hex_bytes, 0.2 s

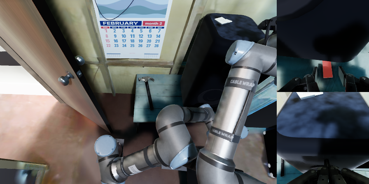R 489 516 482, 2 86 51, 100 0 -3, 0. L 550 1047 385, -3 81 59, 100 0 4, 51. Camera 1078, 1 88 48, 100 -2 0

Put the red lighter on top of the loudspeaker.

800800800800800800FF67FC7FE81F80C7FB7E97AE
